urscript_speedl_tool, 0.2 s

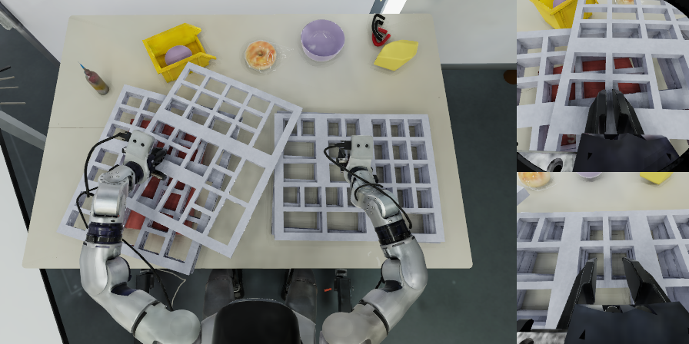R 231 800 273, 1 63 77, 100 1 -2, 34. L -249 767 260, 33 67 66, 90 -3 -43, 8. Camera 880, -1 97 26, 100 1 0

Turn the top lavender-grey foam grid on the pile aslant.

speedl(in_tool([-0.026, 0.005, 0.018, 0.00, 0.00, 0.00]), a=5) # right
rq_move(147) # right
speedl(in_tool([-0.062, -0.092, -0.079, 0.08, 0.00, -0.08]), a=5) # left
rq_move(255) # left
